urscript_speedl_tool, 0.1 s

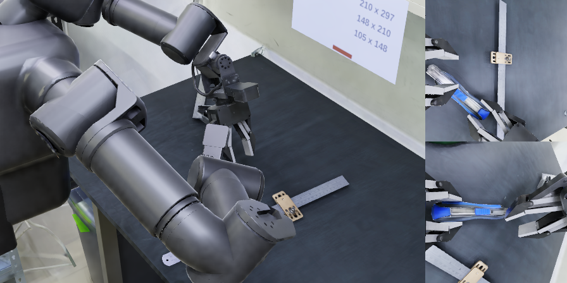R 14 980 1066, 16 77 62, 97 -1 -23, 36. L 61 939 1171, 26 87 -43, -86 0 -52, 42. Camera 1020, 0 61 79, 100 0 0

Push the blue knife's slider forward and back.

speedl(in_tool([0.012, -0.006, 0.010, -0.44, 0.04, 0.51]), a=5) # right
rq_move(206) # right
speedl(in_tool([0.000, 0.000, 0.000, 0.00, 0.00, 0.00]), a=5) # left
rq_move(154) # left
